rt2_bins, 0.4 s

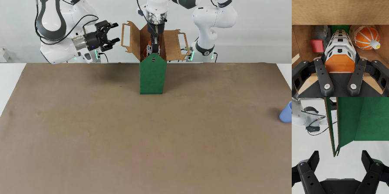R 249 -136 297, -51 86 0, -1 0 -100, 80. L 314 34 243, 0 -1 -100, -100 0 0, 63. Camera 1045 -31 878, -58 3 -81, 2 100 2

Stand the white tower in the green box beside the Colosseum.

0 128 128 128 128 128 128 22 128 128 128 128 128 128 186
